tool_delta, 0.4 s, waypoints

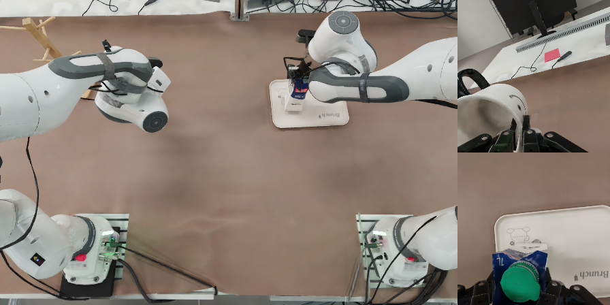R 248 878 569, -6 98 18, 100 7 -5, 53. L -346 816 592, -42 42 80, 88 41 25, 6. Camera 1052, -1 95 32, 100 1 0

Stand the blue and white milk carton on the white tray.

R502495506502500499460 L481559453485481508494
